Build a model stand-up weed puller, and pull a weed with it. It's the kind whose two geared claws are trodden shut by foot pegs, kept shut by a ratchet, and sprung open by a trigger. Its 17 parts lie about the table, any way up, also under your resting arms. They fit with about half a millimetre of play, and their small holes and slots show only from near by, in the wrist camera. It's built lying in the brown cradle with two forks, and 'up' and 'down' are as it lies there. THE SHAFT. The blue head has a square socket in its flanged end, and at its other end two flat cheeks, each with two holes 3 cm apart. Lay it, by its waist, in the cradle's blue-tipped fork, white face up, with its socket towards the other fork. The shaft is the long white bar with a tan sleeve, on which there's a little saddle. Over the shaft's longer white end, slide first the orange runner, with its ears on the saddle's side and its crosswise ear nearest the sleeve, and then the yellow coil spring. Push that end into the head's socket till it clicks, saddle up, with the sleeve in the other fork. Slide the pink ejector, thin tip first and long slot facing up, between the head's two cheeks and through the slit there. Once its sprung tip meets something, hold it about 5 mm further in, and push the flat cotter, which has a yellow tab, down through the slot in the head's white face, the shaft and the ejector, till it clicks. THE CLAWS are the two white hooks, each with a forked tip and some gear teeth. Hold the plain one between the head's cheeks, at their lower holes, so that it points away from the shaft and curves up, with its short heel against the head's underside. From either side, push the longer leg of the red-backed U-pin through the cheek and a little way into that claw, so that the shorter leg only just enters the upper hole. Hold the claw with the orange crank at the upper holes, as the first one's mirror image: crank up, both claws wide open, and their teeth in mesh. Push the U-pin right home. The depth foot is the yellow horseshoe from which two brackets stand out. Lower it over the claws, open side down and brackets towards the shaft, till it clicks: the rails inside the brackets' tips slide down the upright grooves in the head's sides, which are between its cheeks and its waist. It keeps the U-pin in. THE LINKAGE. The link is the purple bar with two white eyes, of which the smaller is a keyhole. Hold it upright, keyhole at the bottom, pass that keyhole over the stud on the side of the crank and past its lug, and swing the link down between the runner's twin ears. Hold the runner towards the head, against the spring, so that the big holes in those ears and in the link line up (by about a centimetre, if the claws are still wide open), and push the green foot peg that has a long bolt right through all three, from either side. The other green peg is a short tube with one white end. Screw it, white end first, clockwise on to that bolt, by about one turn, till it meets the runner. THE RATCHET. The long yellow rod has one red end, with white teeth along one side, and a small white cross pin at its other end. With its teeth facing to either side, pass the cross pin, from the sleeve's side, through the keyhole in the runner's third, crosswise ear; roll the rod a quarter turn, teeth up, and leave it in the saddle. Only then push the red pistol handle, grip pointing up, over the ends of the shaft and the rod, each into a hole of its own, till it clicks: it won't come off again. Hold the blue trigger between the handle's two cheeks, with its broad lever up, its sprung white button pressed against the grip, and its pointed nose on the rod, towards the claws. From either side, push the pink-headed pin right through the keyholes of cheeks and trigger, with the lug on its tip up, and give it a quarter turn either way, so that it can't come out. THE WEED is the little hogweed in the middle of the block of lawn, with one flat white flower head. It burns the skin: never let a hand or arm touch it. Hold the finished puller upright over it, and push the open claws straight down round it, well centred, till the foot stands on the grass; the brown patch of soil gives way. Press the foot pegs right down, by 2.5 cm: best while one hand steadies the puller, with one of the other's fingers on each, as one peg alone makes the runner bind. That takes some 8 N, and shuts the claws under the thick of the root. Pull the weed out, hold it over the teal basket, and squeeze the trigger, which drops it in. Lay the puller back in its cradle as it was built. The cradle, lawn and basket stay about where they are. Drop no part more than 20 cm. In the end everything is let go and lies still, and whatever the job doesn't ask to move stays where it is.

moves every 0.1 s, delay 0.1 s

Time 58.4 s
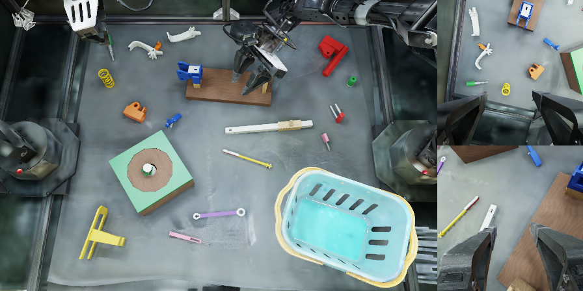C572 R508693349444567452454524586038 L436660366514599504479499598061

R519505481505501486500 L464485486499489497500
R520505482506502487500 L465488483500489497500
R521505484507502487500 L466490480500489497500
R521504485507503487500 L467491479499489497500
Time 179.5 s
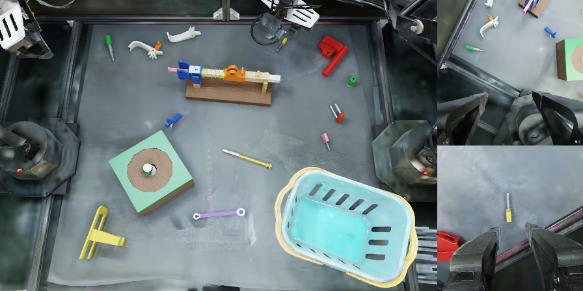C572 R539706395499600502420498560026 L412652353521597511454500589061

R501492501
R501492501
R501492501
R501492501
R501492502
R501492501
R500493501
R500493501
R500493501
R499492502
R500492501
R499492502
R499492502
R499492502
R499492502
R499492502
R499494501
R499496501
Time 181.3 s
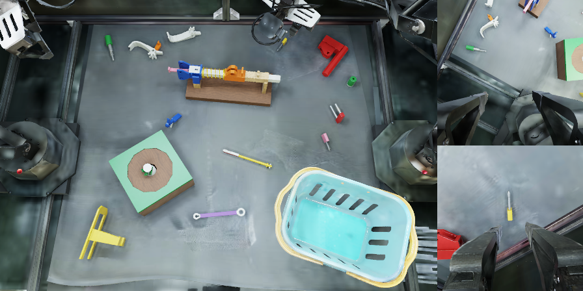C572 R539705395499600502420498560026 L412652353521597511454500589061

R500498501
R499498500
hold
R502508501501499500500
R503516500501497500500
R503515500
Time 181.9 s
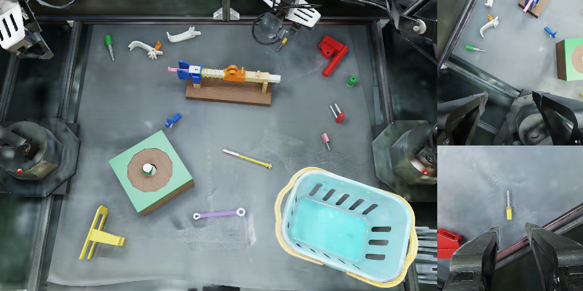C572 R540706395498600503419497559026 L412652353521597511454500589061

R504516500
R504518499499499499500
R503516498
R503517498
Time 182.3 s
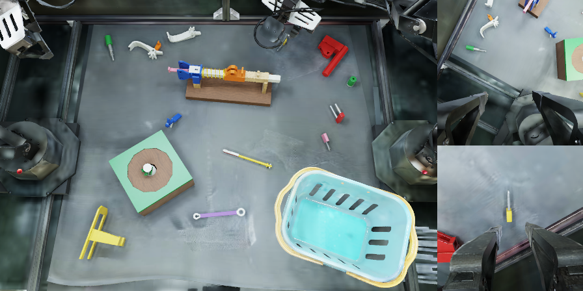C572 R540708396497600505418495557026 L412652353521597511454500589061

R502518497
R502518497
R502518497
R503517498
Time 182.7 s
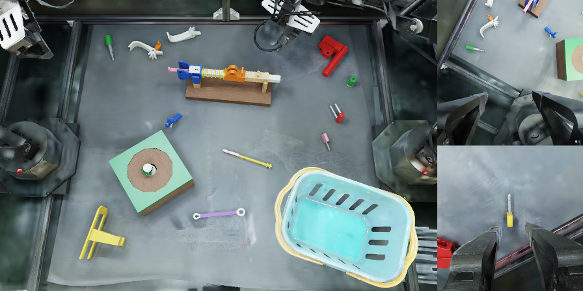C572 R540711396497600505418495557026 L412652353521597511454500589061

R502518497
R503516497
R502512497
R503510497
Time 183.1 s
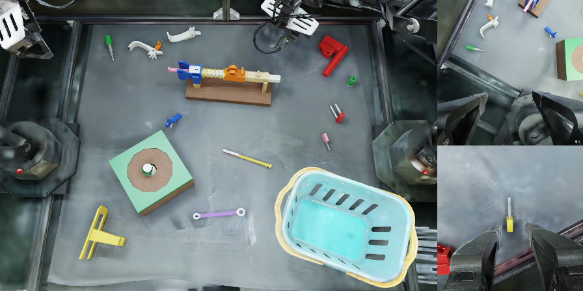C572 R540714396497600505418495557026 L412652353521597511454500589061

R503509497
R502509497
R502509497
R502509497
R502509497
R502509497
R502507497
R501504498
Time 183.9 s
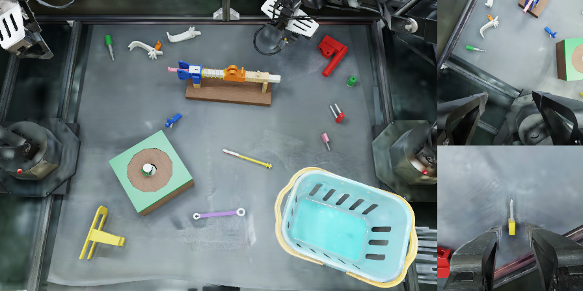C572 R541715396498600504418496557026 L412652353521597511454500589061

R500502499
hold
hold
R500501500500500500474
R500501500500500500474
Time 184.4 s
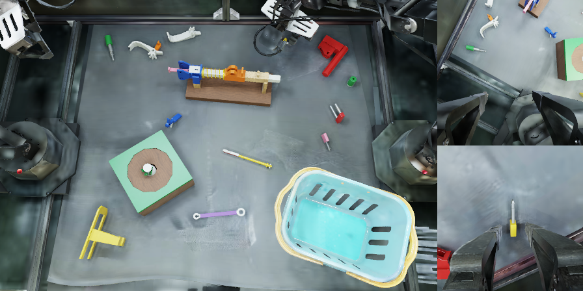C572 R541716396498600503418497557020 L412652353521597511454500589061

R500501500500500500488
R500501499500500500495
R500501499500500500495
R500501499500500500495
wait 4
R500487499
R501473499
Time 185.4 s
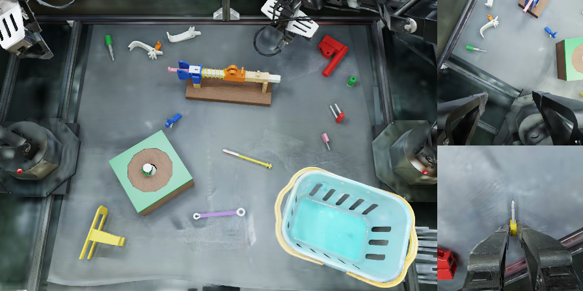C572 R541716395498600503418497557006 L412652353521597511454500589061

R507457491
R511443486
R516442474
R519448464
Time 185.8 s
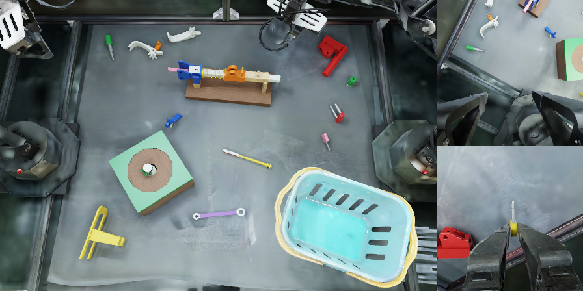C572 R544704391499600503418498557006 L412652353521597511454500589061

R510463459500499501495
R500475457
R493483455500497501495
R491488454500497501495
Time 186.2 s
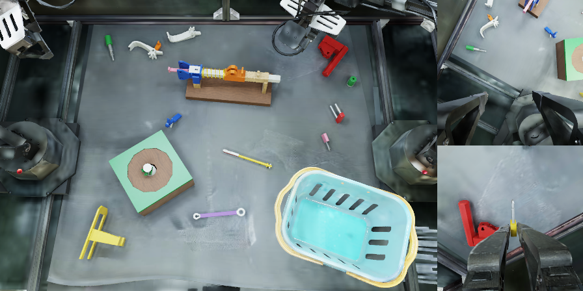C572 R549692378499600503418498557006 L412652353521597511454500589061

R491492455501497501495
R492494456501497500495
R494496470
R497497471500497500495
